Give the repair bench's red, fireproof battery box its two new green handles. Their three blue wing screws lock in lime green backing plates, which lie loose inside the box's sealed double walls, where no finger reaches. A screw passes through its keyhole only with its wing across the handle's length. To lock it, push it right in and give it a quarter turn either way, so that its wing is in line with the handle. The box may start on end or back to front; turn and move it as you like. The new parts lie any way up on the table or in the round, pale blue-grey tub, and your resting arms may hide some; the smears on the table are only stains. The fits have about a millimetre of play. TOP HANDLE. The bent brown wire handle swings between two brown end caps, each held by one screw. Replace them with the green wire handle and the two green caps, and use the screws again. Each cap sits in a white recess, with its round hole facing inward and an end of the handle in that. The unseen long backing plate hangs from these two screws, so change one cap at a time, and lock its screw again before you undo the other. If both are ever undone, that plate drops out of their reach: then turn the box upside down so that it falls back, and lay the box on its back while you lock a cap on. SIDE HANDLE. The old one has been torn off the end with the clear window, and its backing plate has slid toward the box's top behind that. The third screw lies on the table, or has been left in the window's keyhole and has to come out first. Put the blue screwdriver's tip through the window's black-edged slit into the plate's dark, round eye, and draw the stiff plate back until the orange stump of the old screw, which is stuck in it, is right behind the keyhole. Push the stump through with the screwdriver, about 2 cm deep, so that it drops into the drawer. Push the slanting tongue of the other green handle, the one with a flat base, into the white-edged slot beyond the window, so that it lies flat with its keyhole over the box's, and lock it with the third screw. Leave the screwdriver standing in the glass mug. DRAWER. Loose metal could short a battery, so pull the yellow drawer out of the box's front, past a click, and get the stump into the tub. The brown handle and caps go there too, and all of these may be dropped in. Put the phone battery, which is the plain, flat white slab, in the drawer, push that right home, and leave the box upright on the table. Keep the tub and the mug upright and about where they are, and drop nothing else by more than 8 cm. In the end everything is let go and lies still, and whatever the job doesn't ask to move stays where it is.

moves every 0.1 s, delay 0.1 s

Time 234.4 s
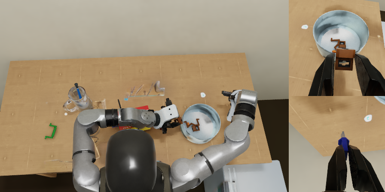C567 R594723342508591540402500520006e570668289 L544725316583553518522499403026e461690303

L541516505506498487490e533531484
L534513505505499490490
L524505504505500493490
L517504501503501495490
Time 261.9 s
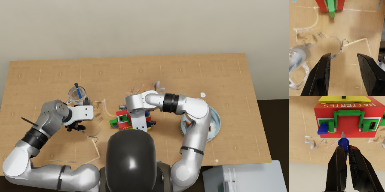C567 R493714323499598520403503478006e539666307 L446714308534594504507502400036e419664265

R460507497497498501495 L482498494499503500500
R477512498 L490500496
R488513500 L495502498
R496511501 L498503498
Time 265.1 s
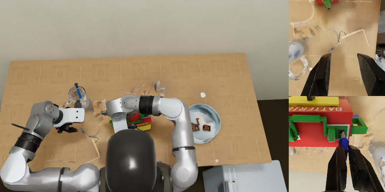C567 R481723322497599517403501476006e525667308 L442713307535594502504501400036e419664262

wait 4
R501501500
R501503500
R500504500
R500503500
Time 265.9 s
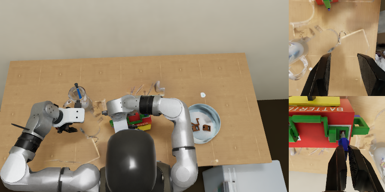C567 R481724322498599516403502476006e525668308 L442713307535594502504501400036e419664262

R500504500
R501504500
R501504499
R500504499
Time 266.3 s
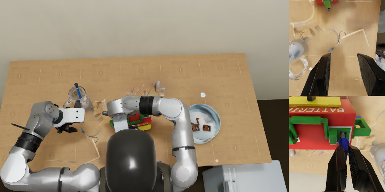C567 R481725322497599517403501477006e525668308 L442713307535594502504501400036e419664262

R500505499
R500505499
R500504499
R500504499
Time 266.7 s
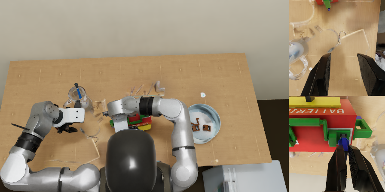C567 R481727322497599517403501477006e525669308 L442713307535594502504501400036e419664262

R500505500
R500504500501500500495
R500504500
R500504500
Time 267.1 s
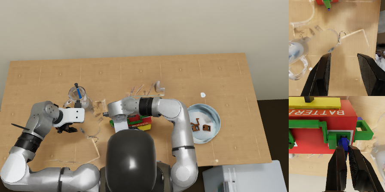C567 R481728322497598517403501477006e525670308 L442713307535594502504501400036e419664262

R500504500
R500503500
hold
hold
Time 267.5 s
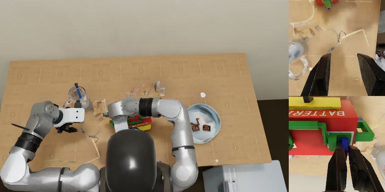C567 R481729322497598518403501476006e525671308 L442713307535594502504501400036e419664262

hold
R500501500500509500495
R500501500500517500495
R500501500500523500495
R500501500499524500495
R500501500499525501495
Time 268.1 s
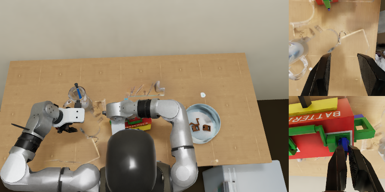C567 R481729322502598518400503497006e523671308 L442713307535594502504501400036e419664262

R500500501499525501495
R500500501500525501495
R500500500500525501495
R500500501500525501495
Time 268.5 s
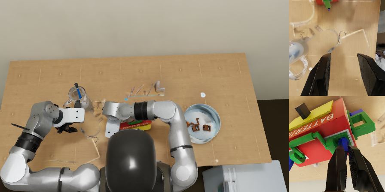C567 R481729321507598517403503525006e521672308 L442713307535594502504501400036e419664262

R500500501500525501495
R501500502500525501495e489496497
R501500502500525501495e489495497
R501500502500525501495
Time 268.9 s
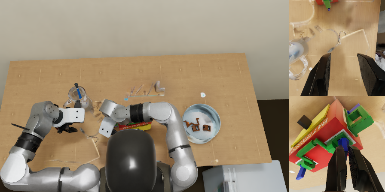C567 R481729321512598514415503552006e517673307 L442713307535594502504501400036e419664262

R501500502500525501495
R501500502500525500495
R501500502501524500495
R501499502501524500495
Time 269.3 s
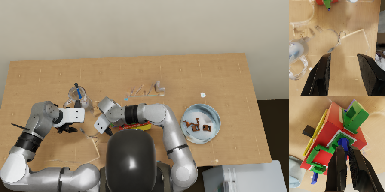C567 R481729321516598510433503574006e513673305 L442713307535594502504501400036e419664262

R501499502501524501495
R501499503500525501495
R501499503500525500495e487498493
R501499503501525500495e486497492
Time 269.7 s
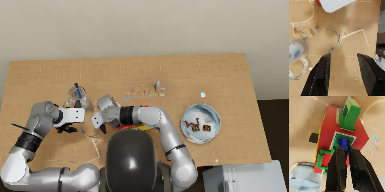C567 R481729321518598505457503590006e509674303 L442713307535594502504501400036e419664262

R502499503501524500495
R502499503501516500495
R502499503501507500495
R501499503
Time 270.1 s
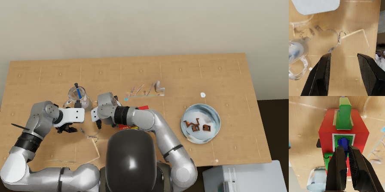C567 R481729321519598501477503597006e506674301 L442713307535594502504501400036e419664262

R501500503
R500500500500500500495
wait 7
R500500500500500500514
R500500500500500500511
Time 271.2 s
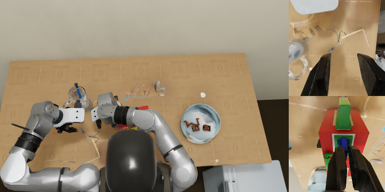C567 R481729321518598501477503597008e506674301 L442713307535594502504501400036e419664262

R500500500500500500508
hold
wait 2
R501490500
R500481500
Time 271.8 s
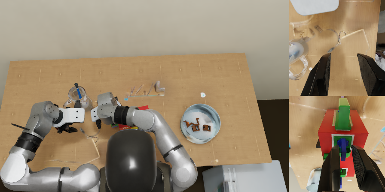C567 R481728321518598502476502597016e507672301 L442713307535594502504501400036e419664262

R502472497498498503500
R503469494495497507500
R508478486490491520500
R509490479487485531500
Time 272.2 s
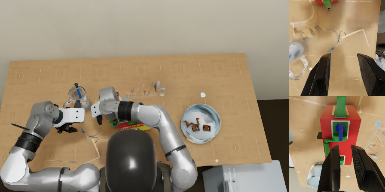C567 R483719321510599498474505596016e517668304 L442713307535594502504501400036e419664262

R509496475489487540500e586518514
R502494473493491544500e582530498
R500490474497500546500
R499487478501507546500
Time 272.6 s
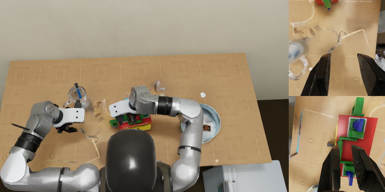C567 R491722315464592483470505595016e544677305 L442713307535594502504501400036e419664262

R499483482505516543490
R499481485507521540490
R501480488508527535500
R503480491509531532500
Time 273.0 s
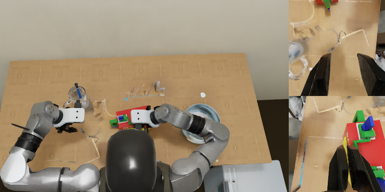C567 R495722308425566501499497600003e565692289 L442713307535594502504501400036e419664262

R505480492509535527500e520526432
R507480493509537524500e511522431
R509490494510538520500
R511501495510538517500
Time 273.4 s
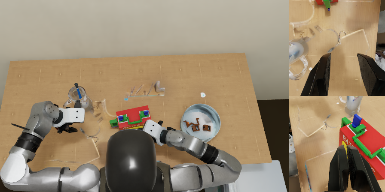C567 R498722304420544541546500589003e572701265 L442713307535594502504501400036e419664262

R506518497508526511500
R502531497507514506500
R500546497504505502500
R498552494
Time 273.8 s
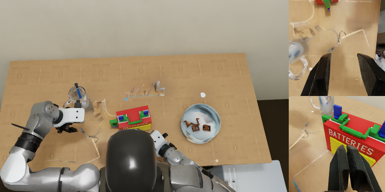C567 R501733305431533564568499573003e567707249 L442713307535594502504501400036e419664262

R497546493
R497539492
R497526492
R497517492
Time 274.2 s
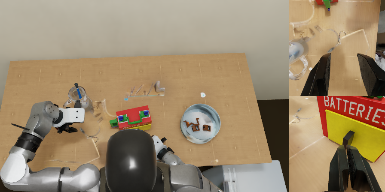C567 R501748305431533565568498573003e562711248 L442713307535594502504501400036e419664262

R496507493
R496501493
R496498494
R496497494
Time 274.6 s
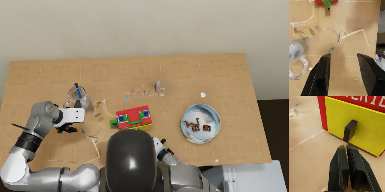C567 R501751305431533564568498574003e561713248 L442713307535594502504501400036e419664262

R496498494
R496497494
R496497495
R497497497
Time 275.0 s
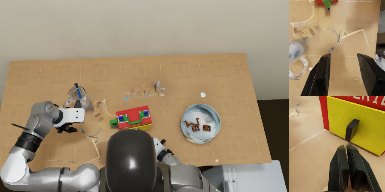C567 R500750304430533564567499574003e561712248 L442713307535594502504501400036e419664262

R498498498
hold
hold
hold
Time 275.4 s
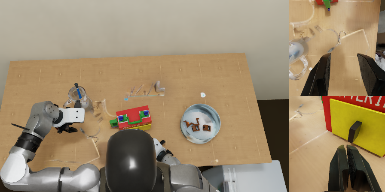C567 R500750303430532564567499574003e561712247 L442713307535594502504501400036e419664262

hold
R499500502
R498500503
R498501504
R498501504
R499501503
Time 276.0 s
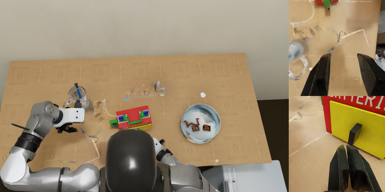C567 R499749304430532564567499574003e561713248 L442713307535594502504501400036e419664262

R499502503
R499501504
R499501505
R499502505
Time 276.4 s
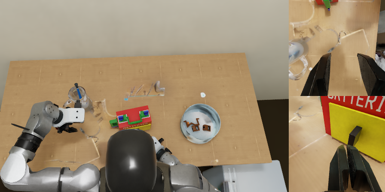C567 R498749305430532564567499575003e560714249 L442713307535594502504501400036e419664262

R500502505
R500503505
R501503504
R501502505
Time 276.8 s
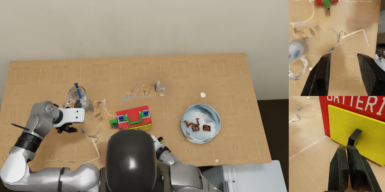C567 R497749307429531563566499575003e560714250 L442713307535594502504501400036e419664262

R502502506
R502502505
R502502504
R503502503
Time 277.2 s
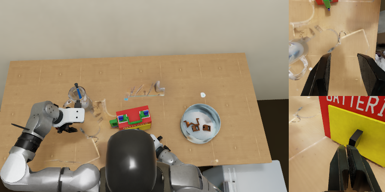C567 R497750307429532563566499575003e559714250 L442713307535594502504501400036e419664262

R503501503
R503501503
R503501503
R502501503
R502501503
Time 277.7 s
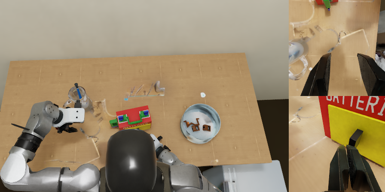C567 R497750307429532562566500575002e559714250 L442713307535594502504501400036e419664262

R502501502
R502501502
R502501502
R502500502
hold
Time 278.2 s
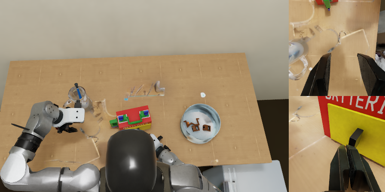C567 R497750307429532562566500575002e560714250 L442713307535594502504501400036e419664262

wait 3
R503498494
R506497487
R508487481500499501511
R505478477500496502511
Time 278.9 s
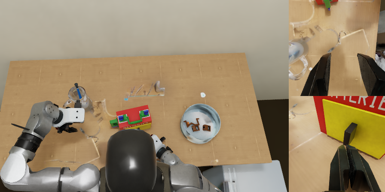C567 R501750305432534565568499573006e562711248 L442713307535594502504501400036e419664262

R506466480501497502507
R506459483500498503500
R504459485500498503500
R503463487500498503500
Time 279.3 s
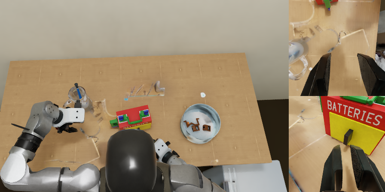C567 R506738300431533564568498574013e568704244 L442713307535594502504501400036e419664262

R501473490500498503527
R500480492499498502527
R498489494499498502515
R497495495e498498494
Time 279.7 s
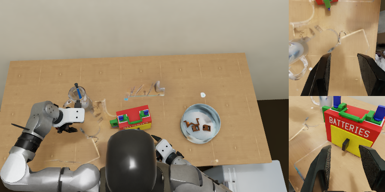C567 R507730299430532564567498574039e572698243 L442713307535594502504501400036e419664262

R496499495e497501494
R496500494
R496500494499497501500
R496500494499497501500
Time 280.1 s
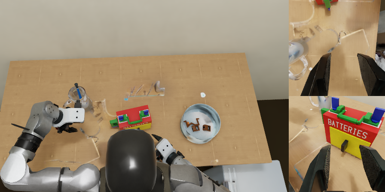C567 R507730299431532565568499573039e572698242 L442713307535594502504501400036e419664262

R496500495
R497500497
R498500498
hold
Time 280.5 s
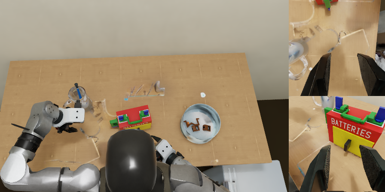C567 R507730298429532563567499575039e571698242 L442713307535594502504501400036e419664262

hold
hold
hold
hold
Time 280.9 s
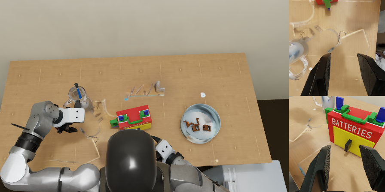C567 R507730298429532563567500575039e571698242 L442713307535594502504501400036e419664262

hold
hold
hold
hold
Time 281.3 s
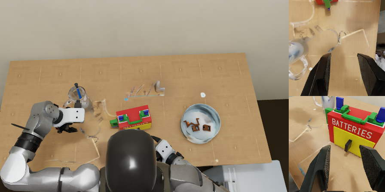C567 R507730298429531563567500575039e571698242 L442713307535594502504501400036e419664262

hold
hold
hold
hold
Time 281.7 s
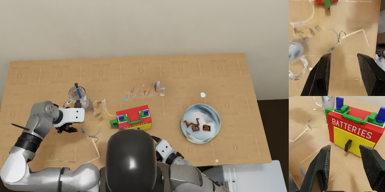C567 R507730298429531563567500575039e571698242 L442713307535594502504501400036e419664262

done
